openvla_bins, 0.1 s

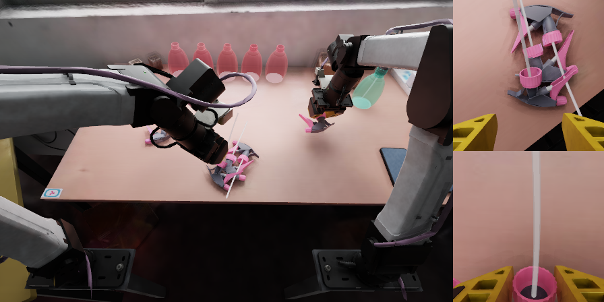R 295 -114 703, -2 43 90, 100 -4 4, 31. L -41 -4 536, 30 31 90, 80 43 -42, 48. Camera 558, 0 -59 -81

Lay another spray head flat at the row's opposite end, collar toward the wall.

128 129 130 127 128 128 1 128 128 128 128 128 127 132
